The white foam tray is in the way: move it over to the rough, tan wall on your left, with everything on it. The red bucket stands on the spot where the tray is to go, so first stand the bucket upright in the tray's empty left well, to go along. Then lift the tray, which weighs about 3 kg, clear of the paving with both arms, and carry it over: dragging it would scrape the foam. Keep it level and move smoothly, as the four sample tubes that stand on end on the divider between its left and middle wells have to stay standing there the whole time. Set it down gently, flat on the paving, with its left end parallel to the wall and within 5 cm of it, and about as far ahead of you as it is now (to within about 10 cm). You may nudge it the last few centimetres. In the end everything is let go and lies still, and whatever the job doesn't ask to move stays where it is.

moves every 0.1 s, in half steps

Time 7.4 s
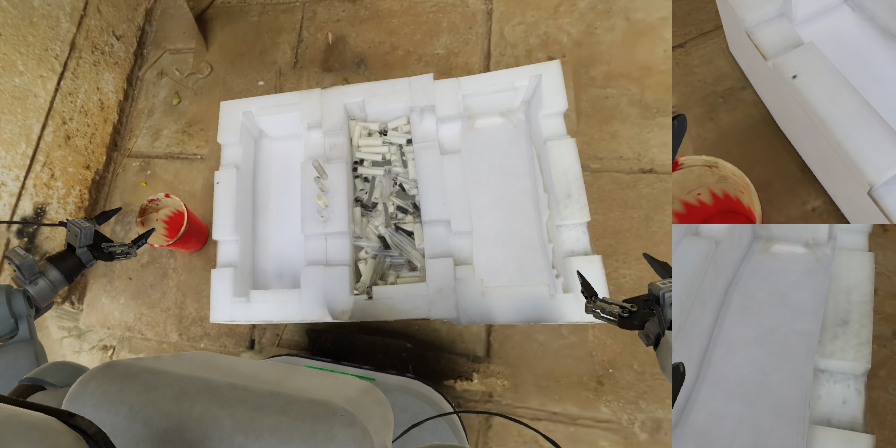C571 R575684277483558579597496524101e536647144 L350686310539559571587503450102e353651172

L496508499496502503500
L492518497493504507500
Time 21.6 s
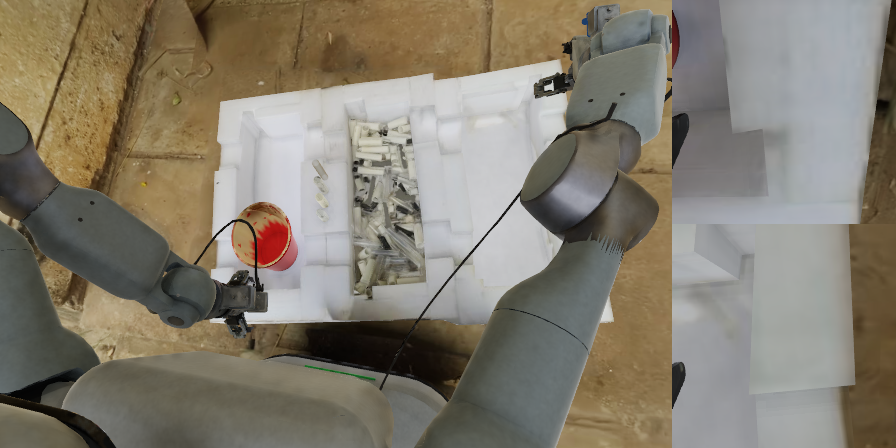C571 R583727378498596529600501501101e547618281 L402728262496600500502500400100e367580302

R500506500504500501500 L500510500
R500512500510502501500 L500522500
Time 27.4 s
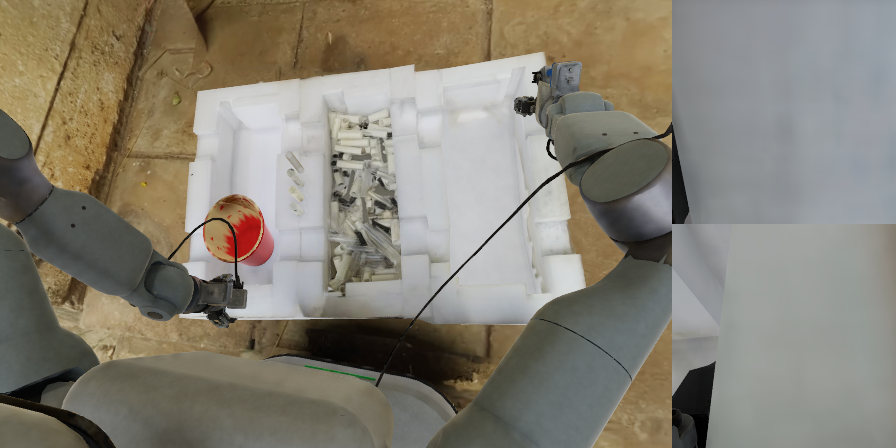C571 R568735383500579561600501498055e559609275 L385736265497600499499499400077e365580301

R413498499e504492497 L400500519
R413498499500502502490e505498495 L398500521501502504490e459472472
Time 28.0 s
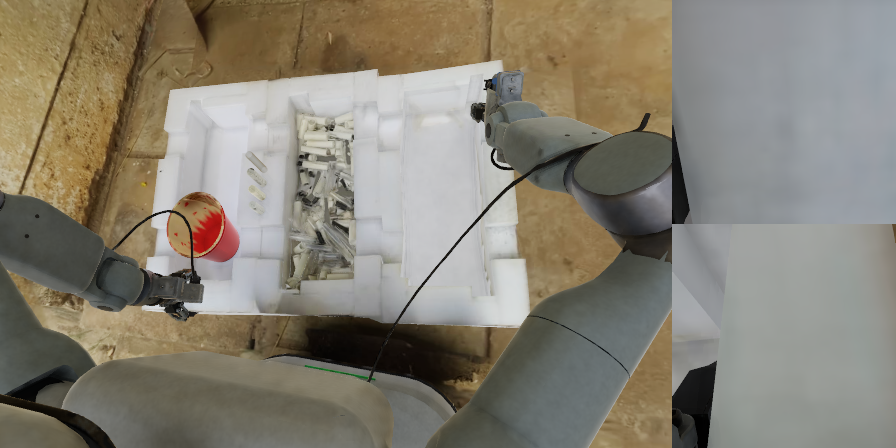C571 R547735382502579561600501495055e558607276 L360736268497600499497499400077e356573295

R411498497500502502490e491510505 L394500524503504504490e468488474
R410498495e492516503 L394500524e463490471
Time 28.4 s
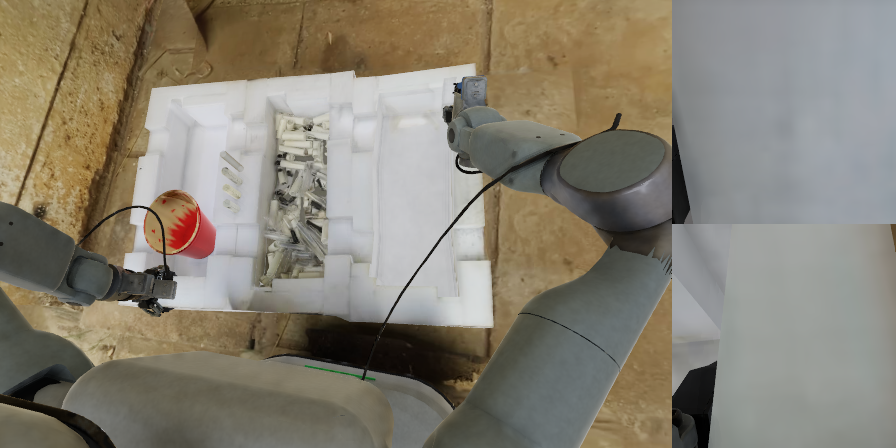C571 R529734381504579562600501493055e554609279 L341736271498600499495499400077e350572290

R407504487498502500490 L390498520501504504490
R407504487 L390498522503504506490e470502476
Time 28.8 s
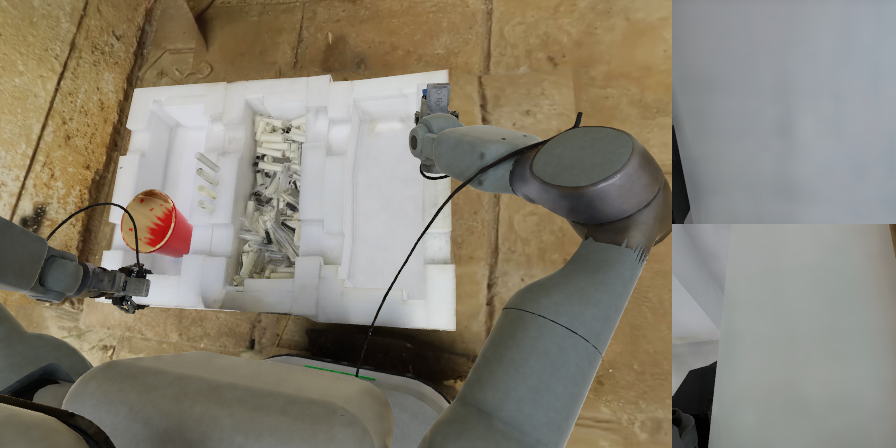C571 R513734380505579561600501491055e549612282 L322736273498600499493499400077e344573285

R407502485 L390496522
R405500488498502502490 L390496522503504504490
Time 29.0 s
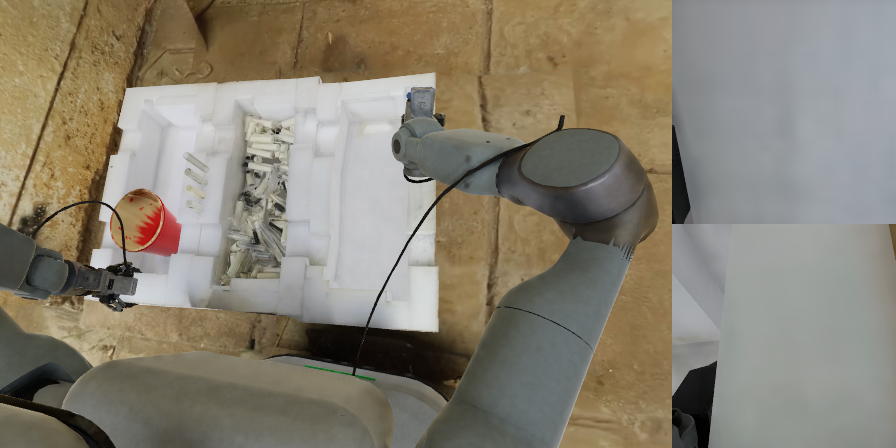C571 R505734379506579561599501490055e546614283 L314736274498600499492499400077e341574284

R405502486 L388496521503504504490
R405504484e465534509 L386496521501504506490e465520471
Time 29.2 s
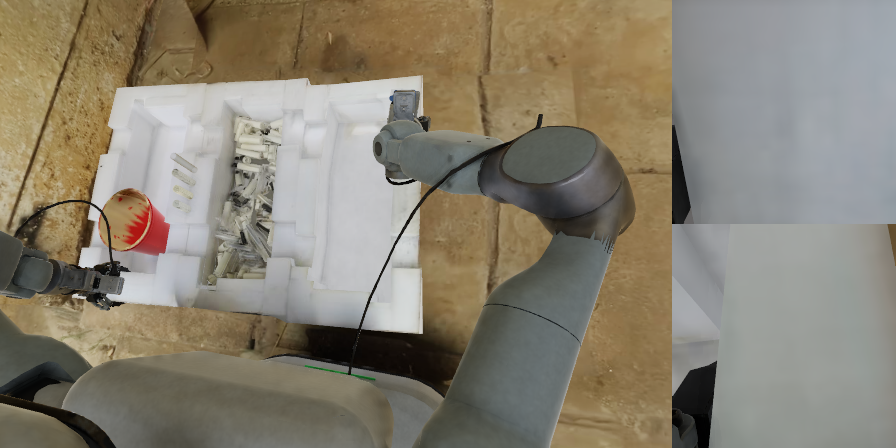C571 R497734378506579561599501489055e542616284 L304736275498600499491499400077e338576281

R407502483500500500490e466540505 L388496521501504506490e463520465
R406504481 L386496523503504506490
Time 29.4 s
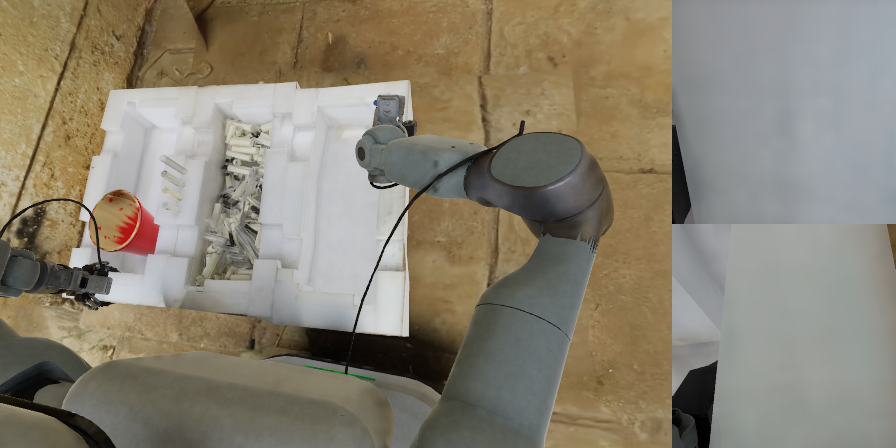C571 R491735377507579561599501488054e540619285 L298737275498600499490499401077e335578278

R407502485500502502490 L387496527503504506490
R411504485 L391498526503504506490
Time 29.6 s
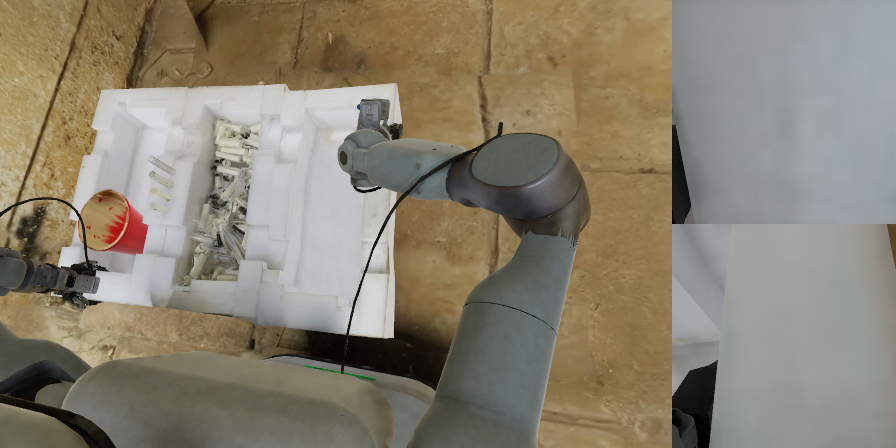C571 R481735376507579561599501487055e535622286 L286737276498600499489499401077e331582275

R419508484e460544500 L401502525503504506490
R423512485500500500490e463550495 L408504522503504504490e460538451
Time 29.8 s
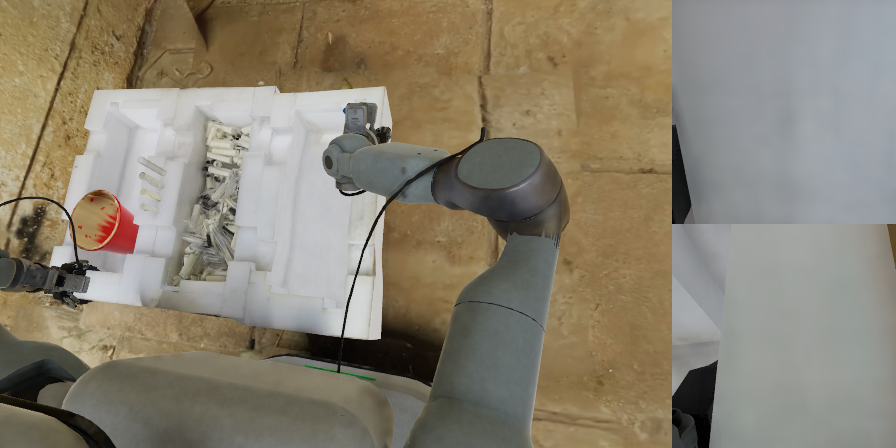C571 R476735375508579561599501486055e532624287 L280738277498600500488499401077e329585273

R435518485 L420506522e464534451
R442516488 L428506521503502506490
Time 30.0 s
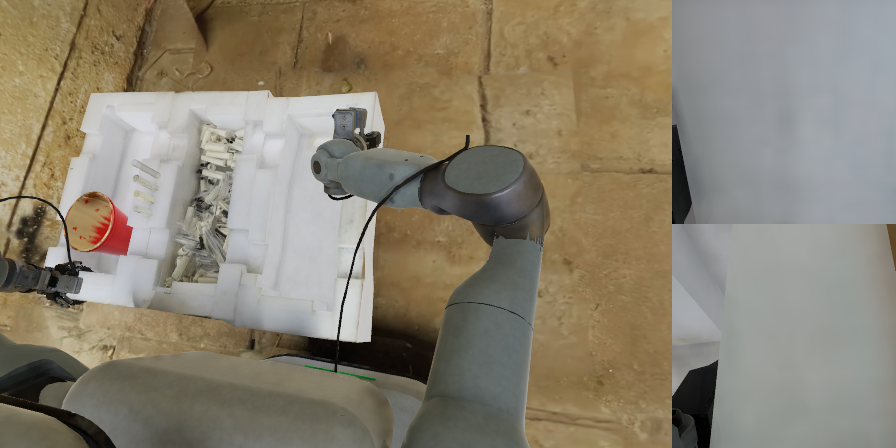C571 R470737374508579561599501486055e528628286 L274739276498600499487499401077e325589267

R461512494500500500490 L449506524503502506490
R471512494e484532490 L459504522
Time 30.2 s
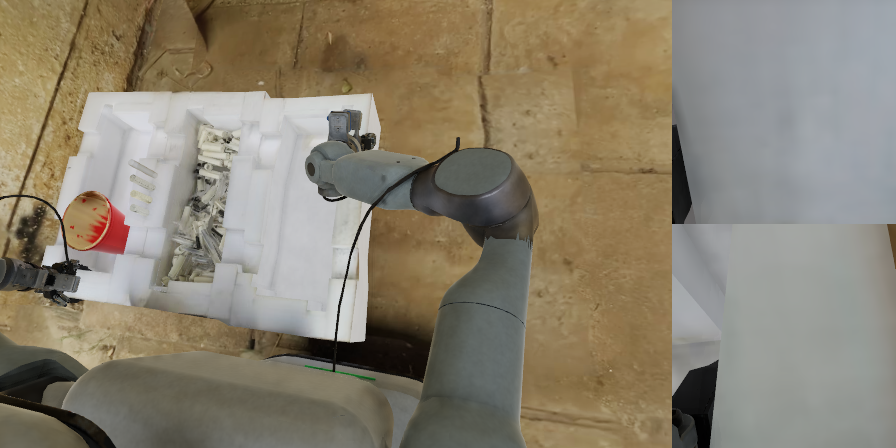C571 R466738374509579561599501485055e525631286 L269741278497600500487499401077e324592265

R479510493e494532487 L470502515e489516479
R485510492 L477500511e489508477
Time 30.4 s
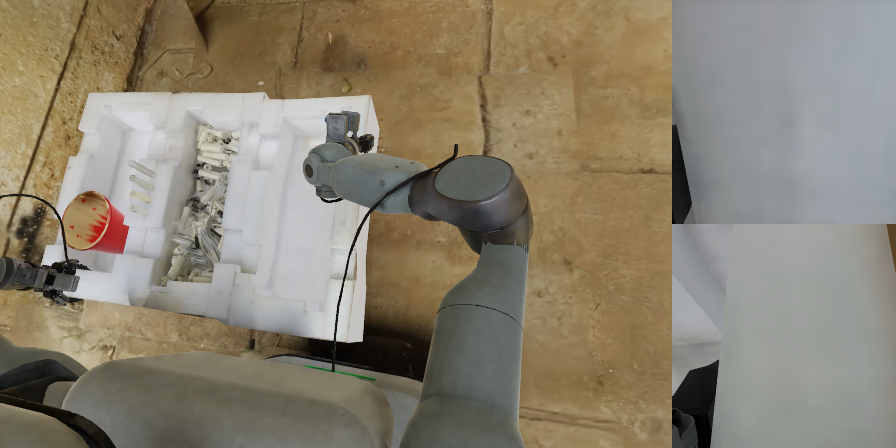C571 R465740373509579561599501485055e524633285 L268742278497600499487499401077e323594263

R487504494 L484498513
R490498497 L484494516
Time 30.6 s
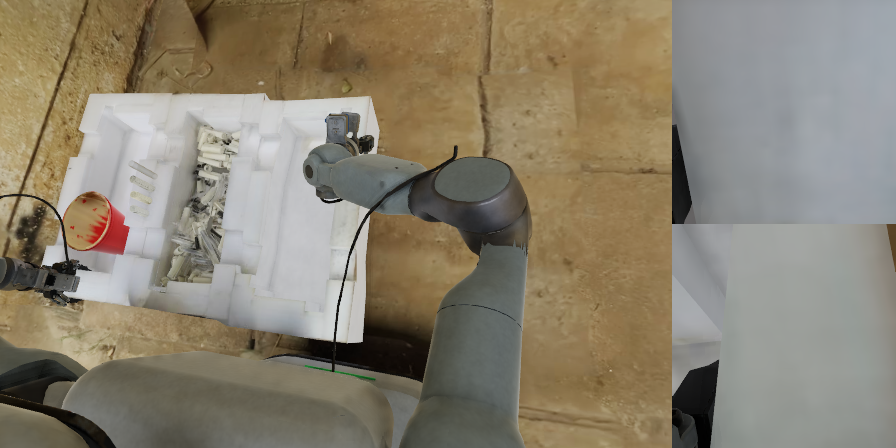C571 R465740373509579561599501485055e524634285 L268742278497600499486499401077e322594262

R490498497 L484494514
R489498496 L484494513
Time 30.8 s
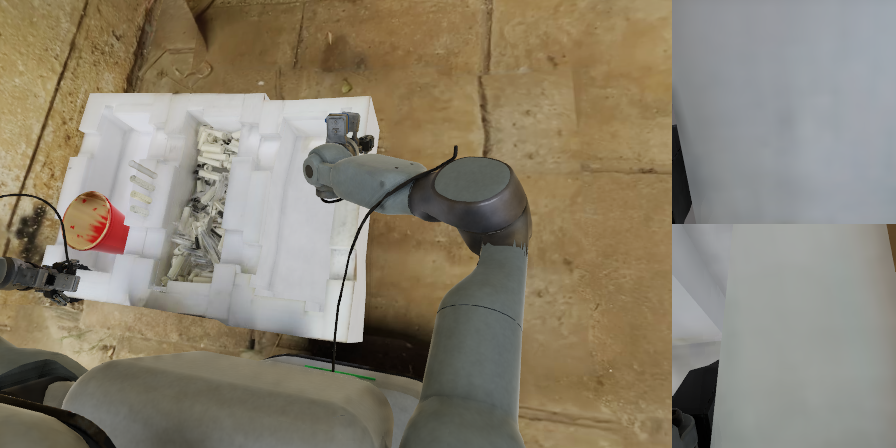C571 R465740373509579561599501485055e524634285 L268742278497600499486499401077e322594262

R489498496 L484494513
R487498496 L483492511
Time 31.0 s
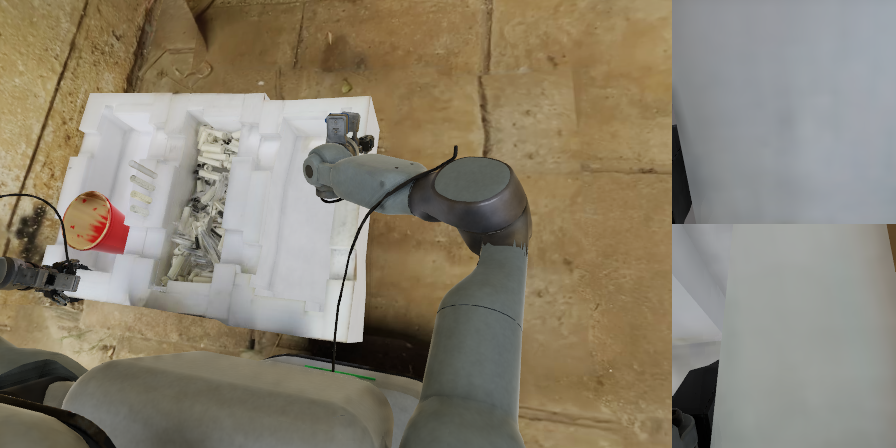C571 R465740373509579561599501485055e524634285 L268742278497600499486499401077e322594262

R487498496 L483492511
R489498496 L485492510
R489498496 L485494510
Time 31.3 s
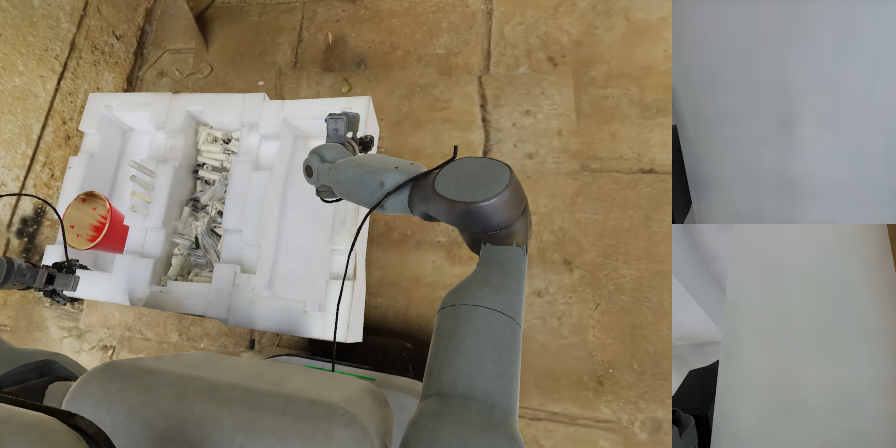C571 R465740373509579561599501485055e524634285 L268742278497600499486499401077e322594262

R489498496 L485494510
R489498496 L485494510
R489502496 L485498510
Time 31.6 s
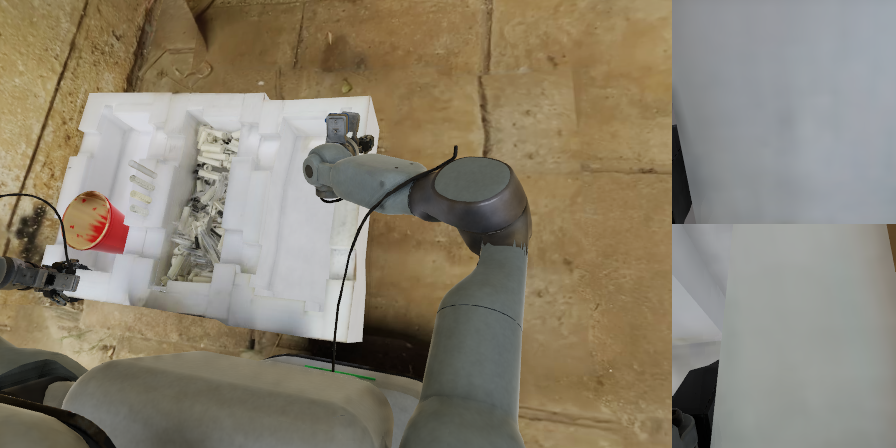C571 R465740373509579561599501485055e524634285 L268742278497600499486499401077e322594262

R489508496 L485502510
R489512496 L485506510
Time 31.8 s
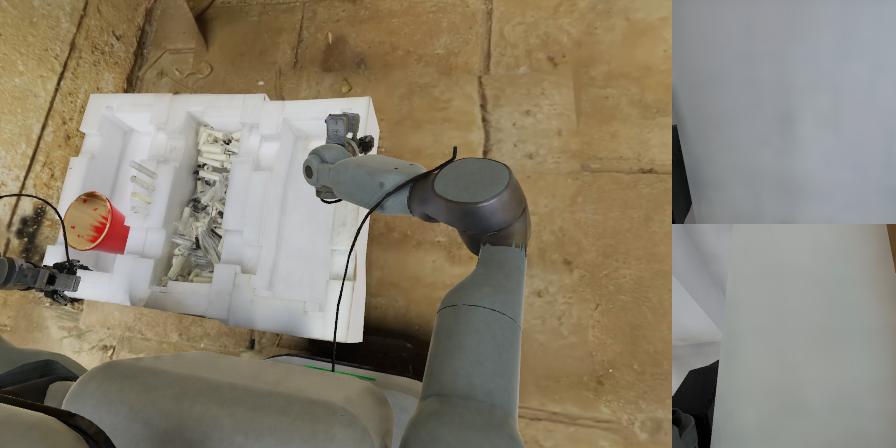C571 R465741373509579561599501485055e524634285 L268743278497600499487499401077e322595262

R490512497 L486506512
R492514497e498524488 L486506512e494512489
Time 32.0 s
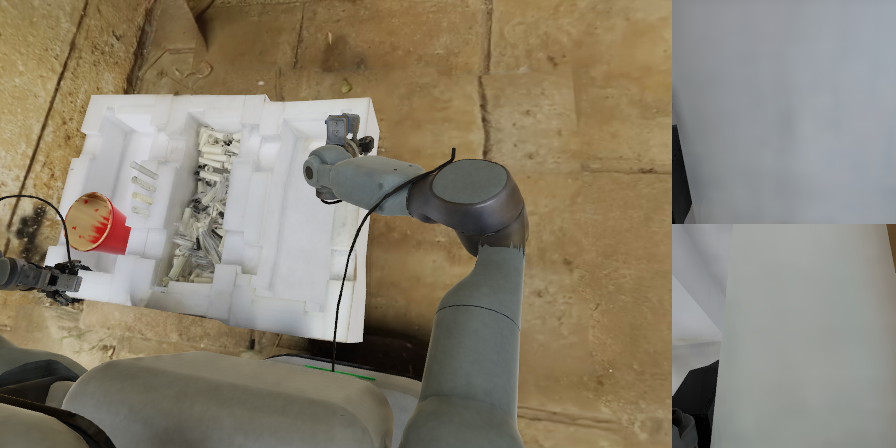C571 R465742373509579561599500485055e523635284 L268744278497600499487499401077e322596262

R492514497e500528486 L486506512e494512487
R491514495 L486504512
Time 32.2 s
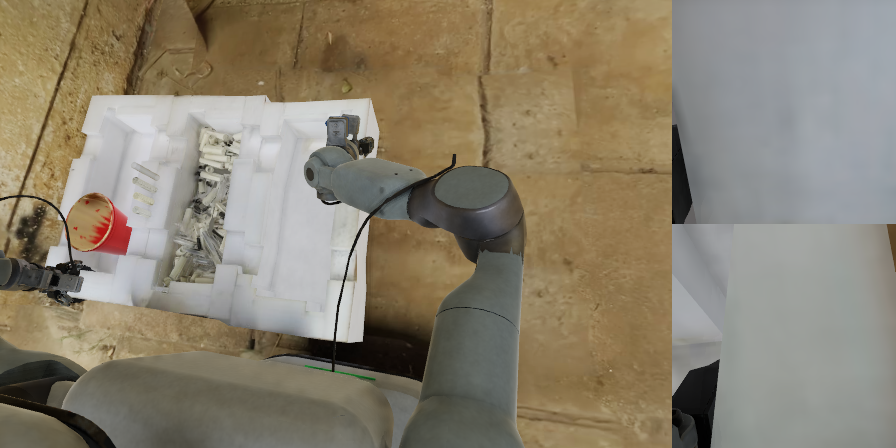C571 R465743373509579561599500485055e523638283 L268745278497600499486499401077e321597261

R491510495 L486504512
R492508497 L486502512
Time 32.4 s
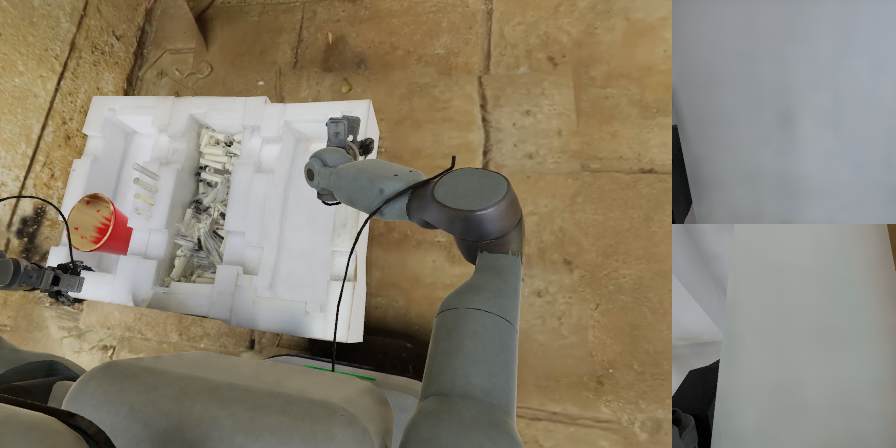C571 R465744373509579561599501485055e523638283 L268746278497600499486499401077e321598261

R493506497 L488500512
R500500500 L500500500500500500490
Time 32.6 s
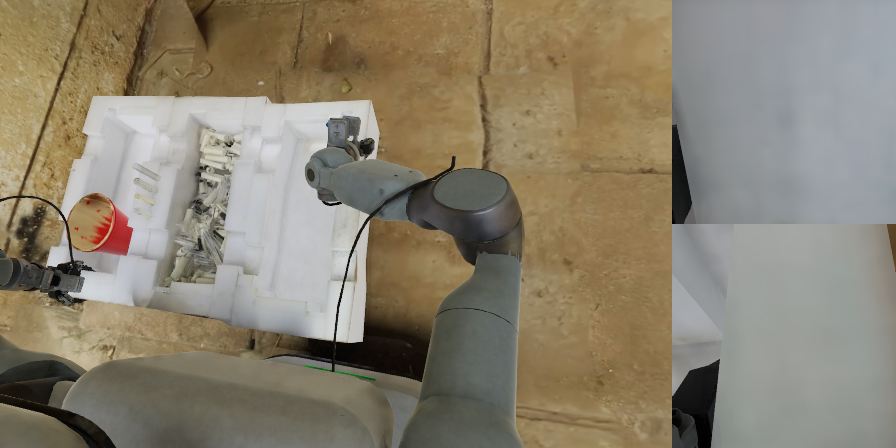C571 R465744373509579561599501485055e523639283 L268746278498600499486499401077e321598261

hold
hold
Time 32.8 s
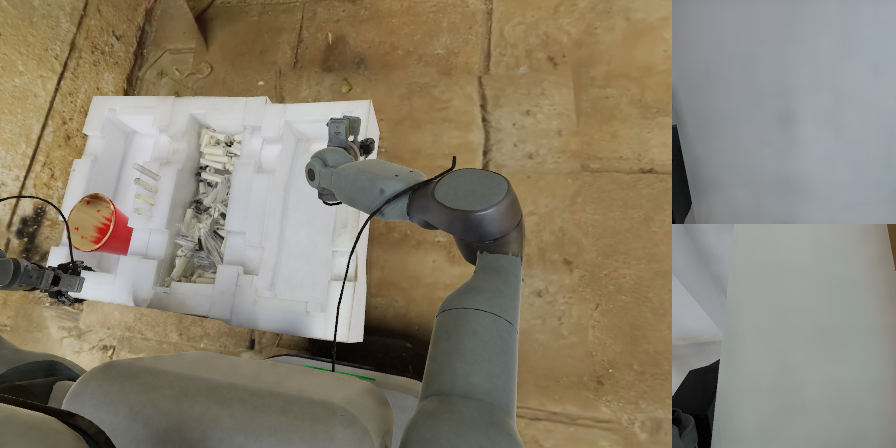C571 R465744373509579561599501485055e523639283 L268746278498600499486499401077e321598261

hold
R498502500500500500540 L498500500500500500525
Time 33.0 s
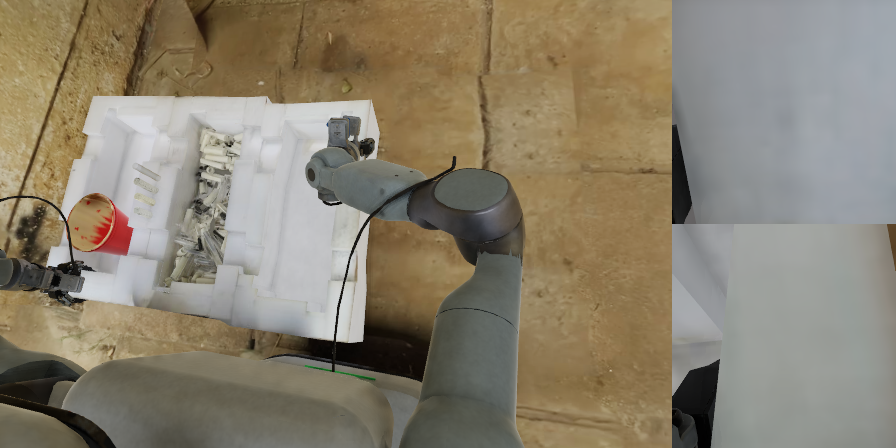C571 R465744373508579561599501485055e523639283 L268746278498600499486499401077e321598261

R498502500500500500540 L498502500500500500525
R501498490500500500540 L498490500500500500522
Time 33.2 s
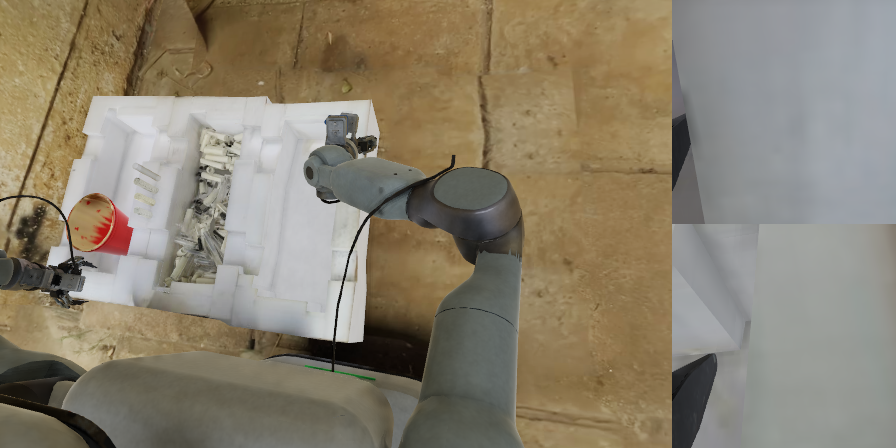C571 R464742374507578562599502486085e523638283 L269746279498600500486500401097e321598261

R507500477498502498523 L493478495498500502507
R505486465495500497509 L495456491e483456456
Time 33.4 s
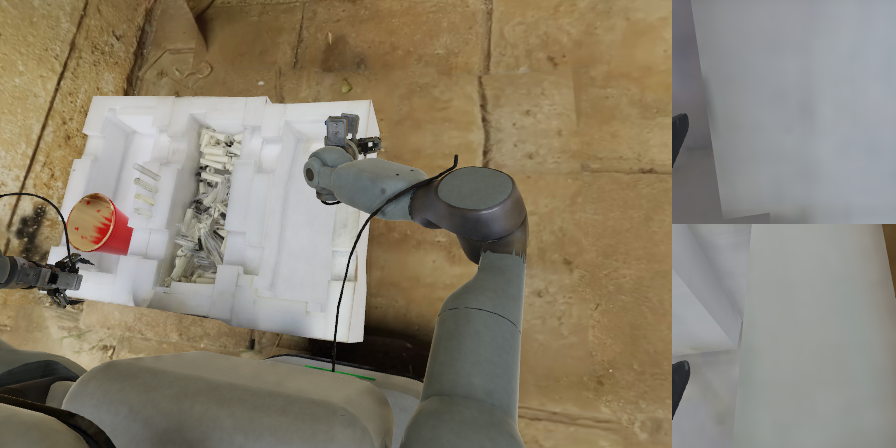C571 R464741373508578562599502485099e525638283 L268743279498600500486499401100e320595259

R498474458e530506487 L497440490e486442458
R496458446e542506484 L502422500
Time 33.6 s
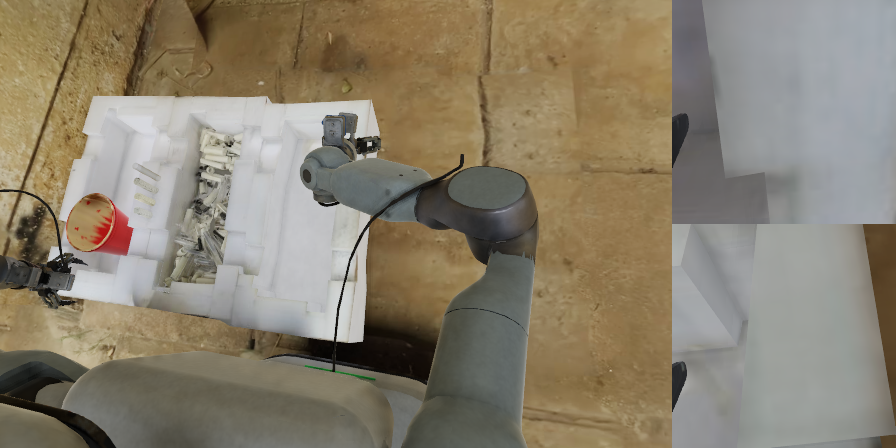C571 R464737372509578562599500485100e527637283 L268738279498600500486499401100e319591255

R492454432 L501408496
R496446434 L500412488
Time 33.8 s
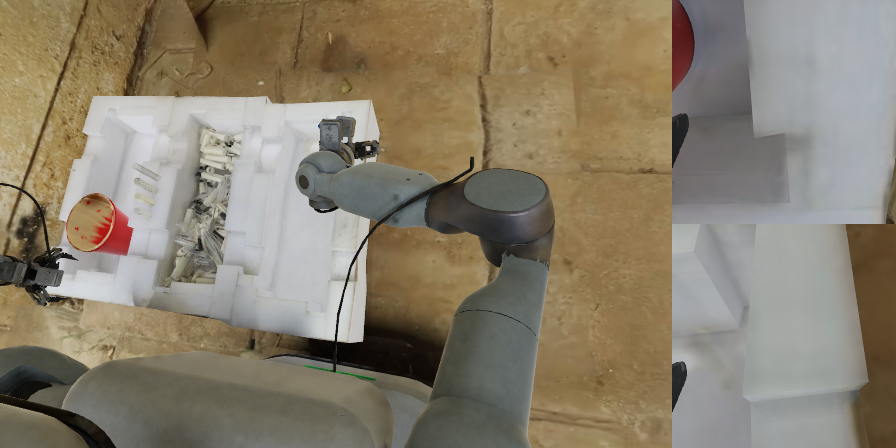C571 R464729365509578562599501485100e533636281 L269727281498600501486501401100e322580259

R504438443 L505428479
R511448452e542492486 L507452481e514452500
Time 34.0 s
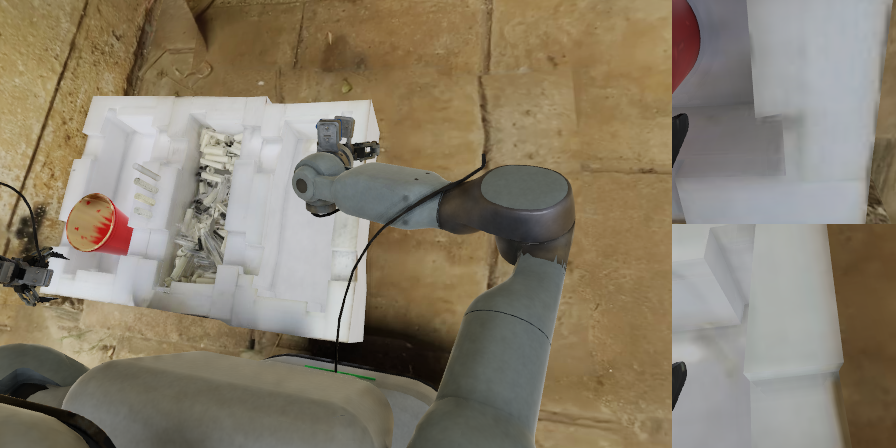C571 R465722361509578562599501485100e537633281 L270720280498600501486500401100e325574261

R510460460e534500485 L504466485e504466487
R509480466 L500484488
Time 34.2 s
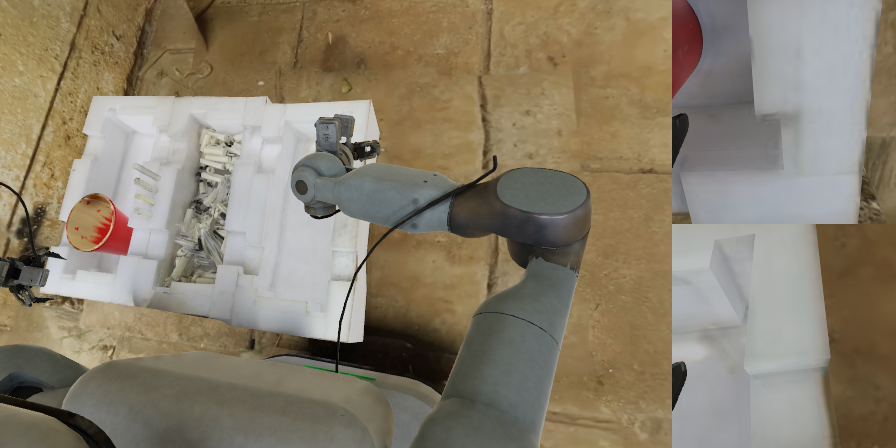C571 R466718360508578562599501485100e540633280 L271718279498600500486500401100e325572260

R510492472 L497494490
R507502481 L494500489
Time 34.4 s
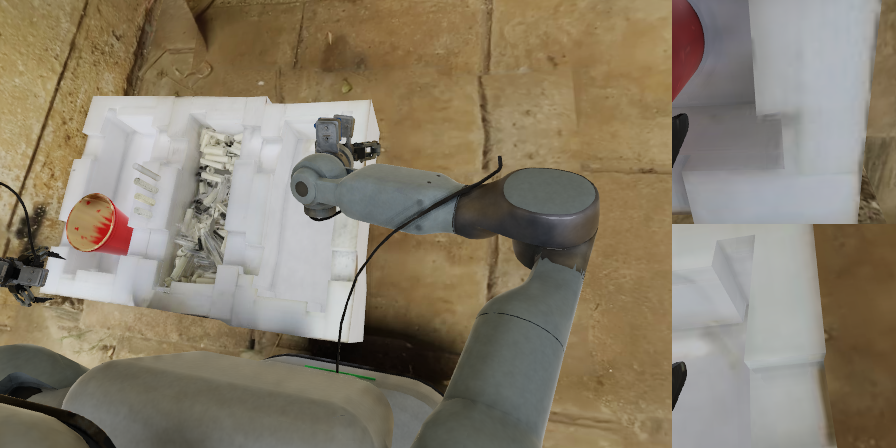C571 R466715358508578562599502486100e541632279 L271717279498600501486500401100e325571260

R508510485 L492500489
R506516485 L492498489
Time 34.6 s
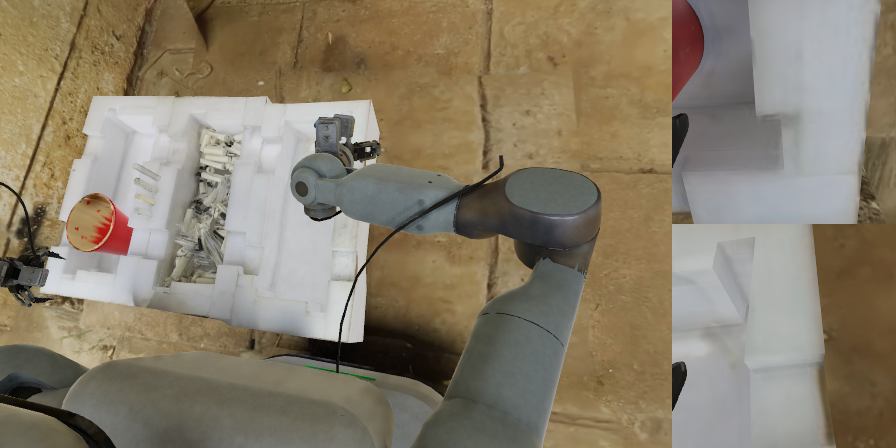C571 R466715358508578562599502486100e542632279 L271717279498600501486500401100e325571260

R506516487 L492498489
R506516487 L495500493
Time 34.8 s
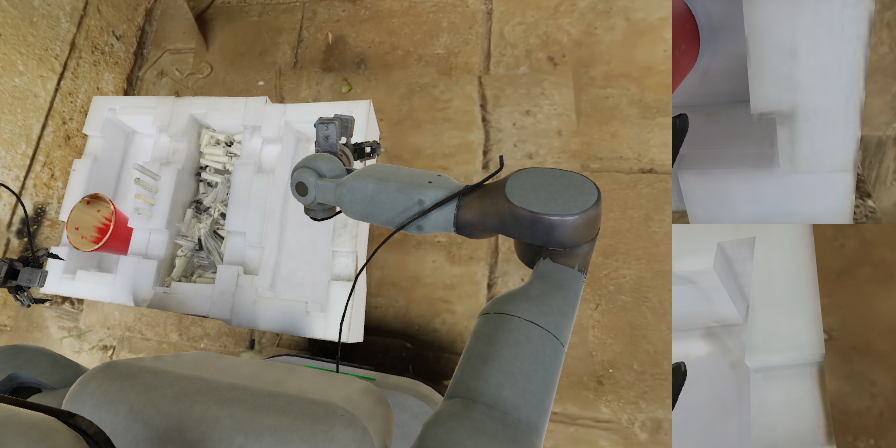C571 R466715358508578562599502486100e542632279 L271717279498600500486500401100e325571260

R506516487 L495500495
R506516487 L495500495
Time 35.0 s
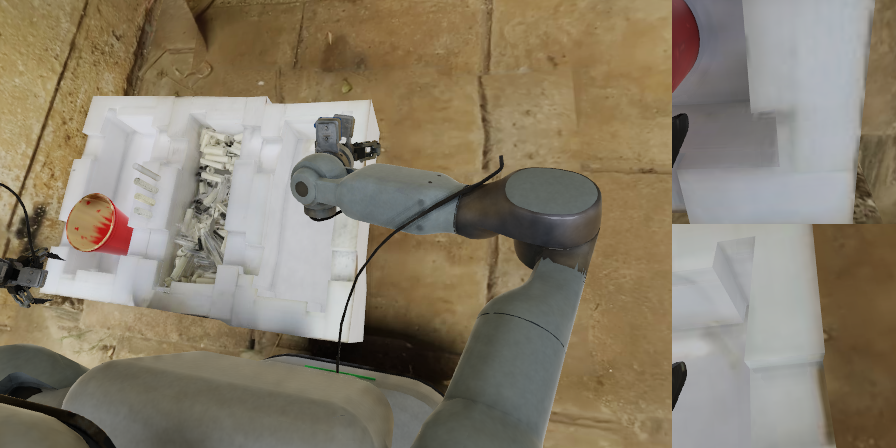C571 R466715358508578562599502486100e542632279 L271717279498600500486500401100e325571260

R506516487 L495500495
R504514489 L495500495
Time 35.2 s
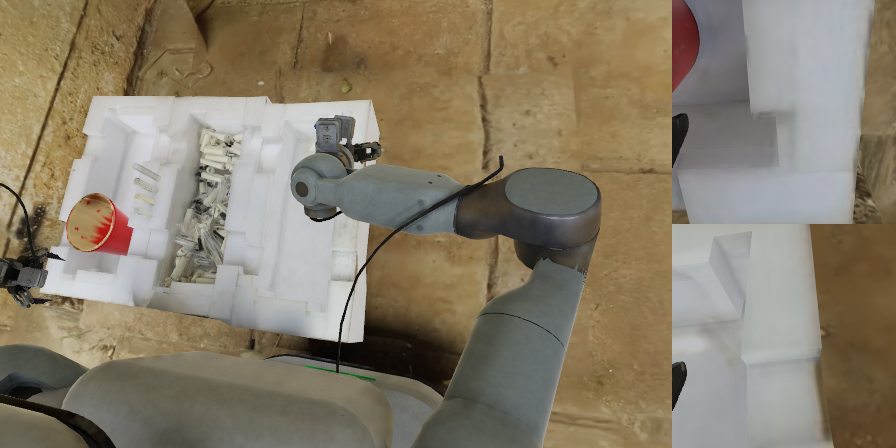C571 R466715357508579561599501486100e542632279 L271717279498600500486500401100e325571260

R505512491 L495500497
R503506495
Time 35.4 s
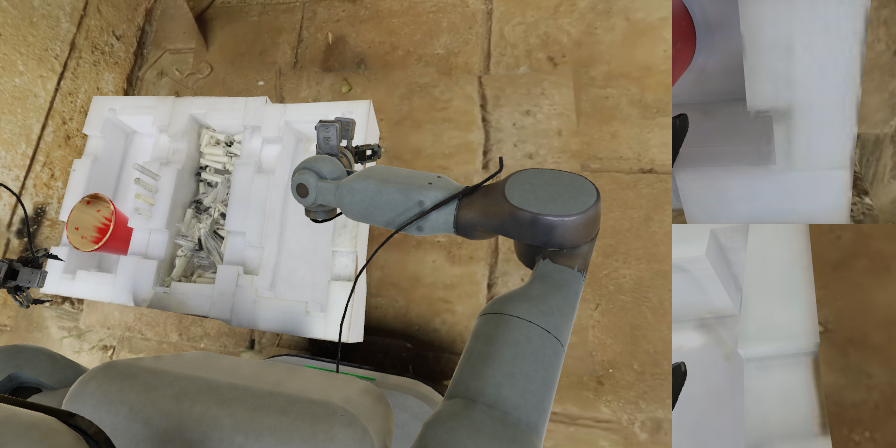C571 R466716356508579561599501486100e542632279 L270717278498600499486499401100e325571260

R502504498
hold
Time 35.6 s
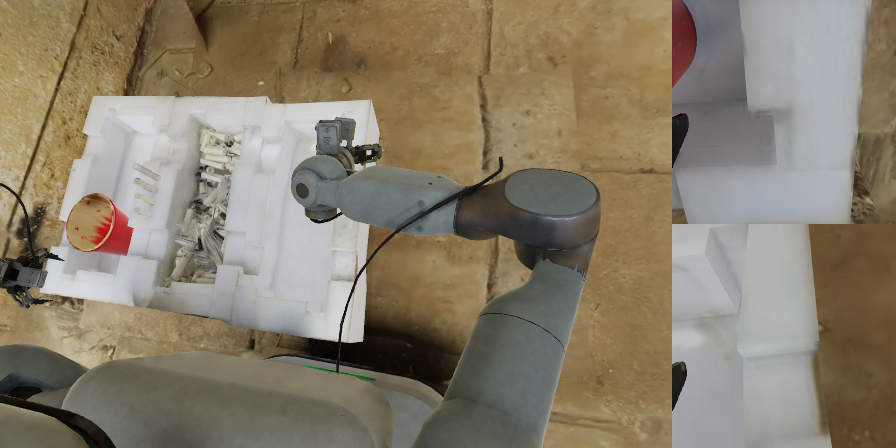C571 R466716356508579561599501486100e542632279 L270717278498600499486499401100e325571260

hold
hold
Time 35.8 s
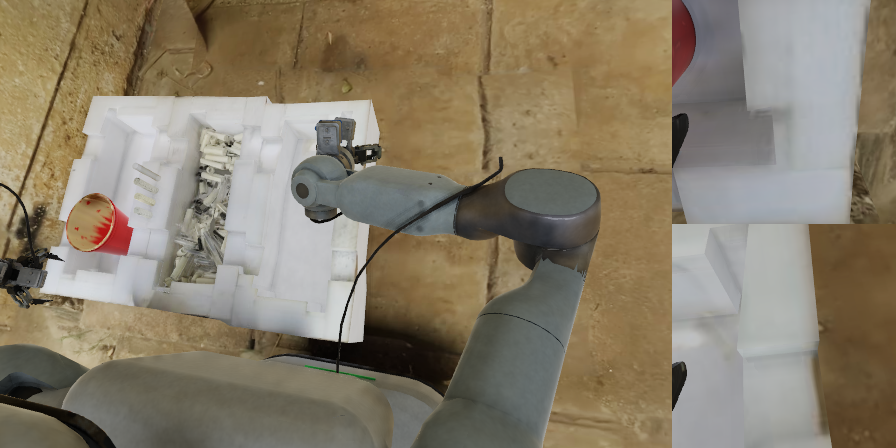C571 R466716356508579561599501486100e542632279 L270717278498600499486499401100e325571260

hold
hold
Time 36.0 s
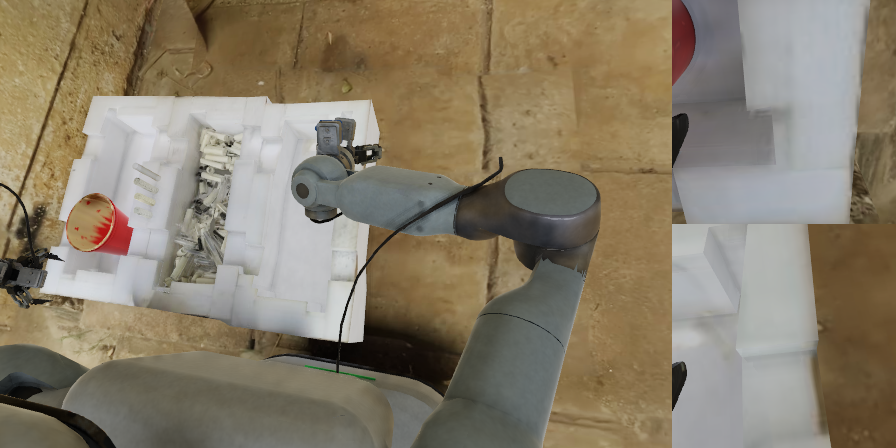C571 R467716356508579561599501485100e542632279 L270717278498600499486499401100e325571260

hold
hold
